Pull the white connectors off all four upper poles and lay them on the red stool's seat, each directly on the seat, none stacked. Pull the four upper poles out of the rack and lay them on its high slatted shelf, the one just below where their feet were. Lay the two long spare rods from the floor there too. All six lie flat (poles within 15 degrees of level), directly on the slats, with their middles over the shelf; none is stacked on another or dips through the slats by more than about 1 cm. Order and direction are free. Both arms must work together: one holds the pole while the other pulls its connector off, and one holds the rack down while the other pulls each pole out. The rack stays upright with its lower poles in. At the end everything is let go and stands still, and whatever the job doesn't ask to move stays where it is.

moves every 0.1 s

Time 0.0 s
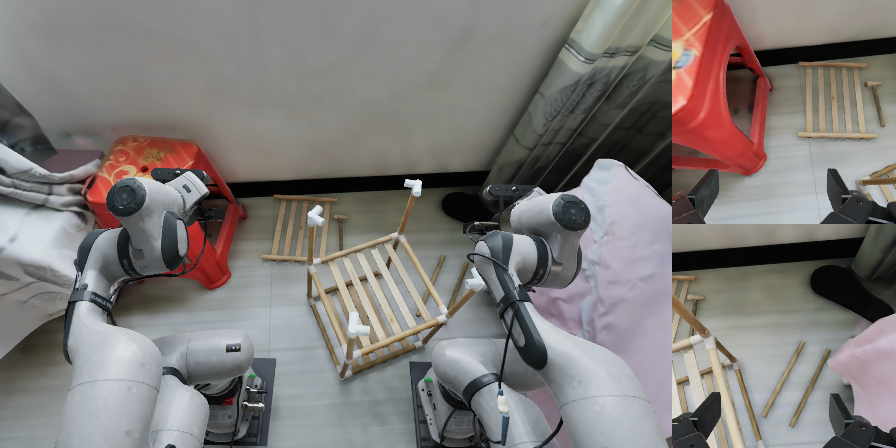C558 R605709375499590544600502499089e592655227 L413702381500587548600501497089e431655231

R498502503497501501471 L506499502499502501460
R496503506494503503471 L512499505498504502460
R491506513488505505473 L522498509497507504461
R489506516485506507483 L528498512496509505471
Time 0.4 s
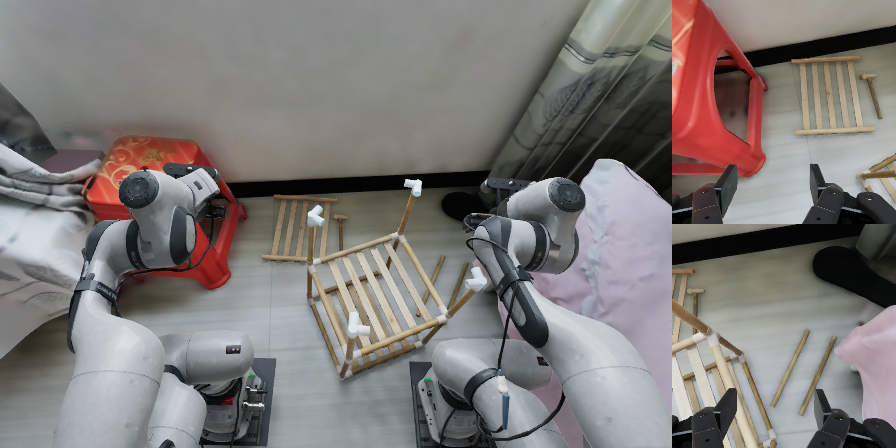C558 R603711378496594533599507492064e593647236 L420702383500589546599506488059e429652233

R488507518483507508493 L531497513495510506482
R489506517483507508500 L530497513495510506493
R488506516483507507500 L530497513496510506500
R488506518484507507500 L530497512496510506500
